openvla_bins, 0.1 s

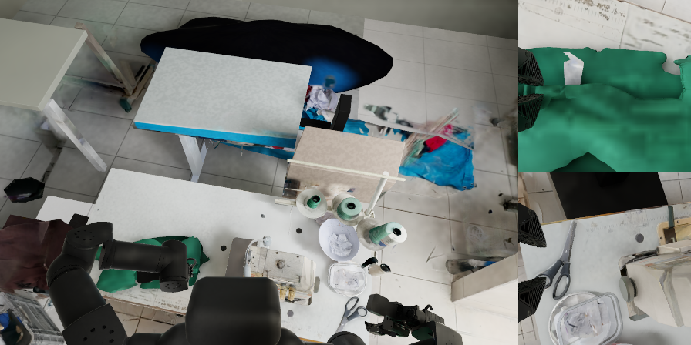R 354 464 1097, -29 33 90, 38 -82 42, 36. L -295 378 1304, -15 27 95, -8 -96 26, 9. Camera 1401, 0 -46 -89

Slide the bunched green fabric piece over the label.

128 128 128 128 128 128 97 128 129 129 128 128 128 0
